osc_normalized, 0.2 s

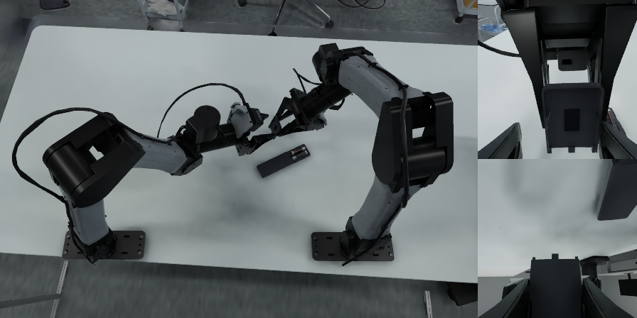R 289 -130 101, -25 69 -68, -95 -32 2, 37. L 288 -97 103, 33 -92 -22, -94 -33 -1, 55. Camera -50 -30 817, 33 0 -94, 1 -100 0

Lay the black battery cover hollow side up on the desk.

[0.003, -0.003, 0.002, -0.005, -0.007, 0.004, 0.59, 0.001, -0.005, -0.004, 0.000, 0.000, 0.000, -0.09]
